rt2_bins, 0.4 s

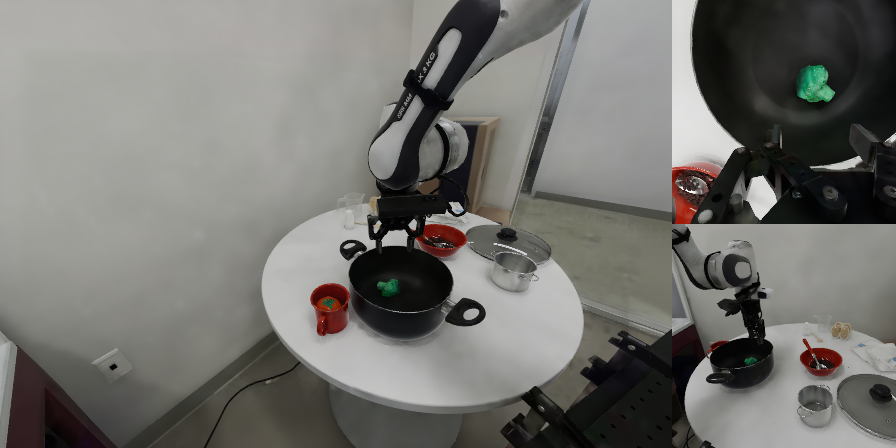R 581 70 131, 0 0 -100, 40 92 0, 67. Camera 137 403 501, 82 -33 -47, -40 -91 -7

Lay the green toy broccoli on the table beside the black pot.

0 120 137 118 129 127 146 19
